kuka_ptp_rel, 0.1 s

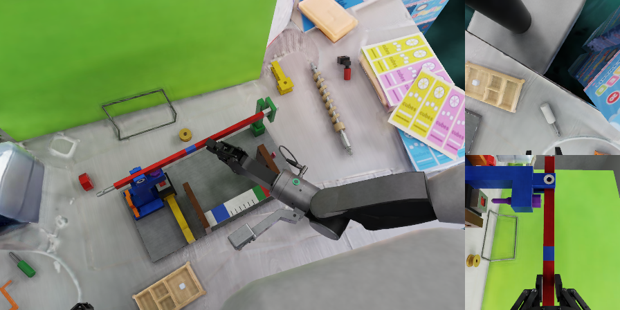R joints 34 42 -98 -95 -33 29 -39, 400 7 174, 78 62 -3, 2 1 100, 16. L joints -43 100 94 -125 44 -17 -34, 177 331 108, 9 -15 -98, -51 84 -18, 32. Camera 117 64 928, 32 -11 -94, -32 -95 0

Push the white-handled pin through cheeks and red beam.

R: GRIP(0.0)
L: PTP_REL {A1 0.02, A2 -0.98, A3 0.24, A4 0.52, A5 -3.21, A6 2.20, A7 -1.56}
L: GRIP(33.5)
